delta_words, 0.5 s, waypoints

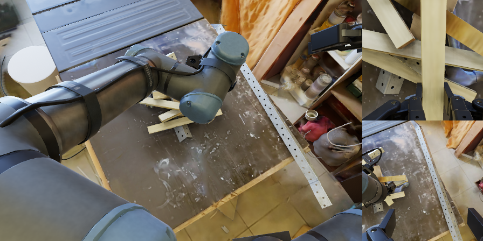R 295 340 319, -6 87 49, 99 1 11, 88. L 105 704 383, -7 100 7, 74 1 68, 27. Camera 779, 5 90 44, 100 -6 0

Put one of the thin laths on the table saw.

L up 31 tipaway 0 close 27
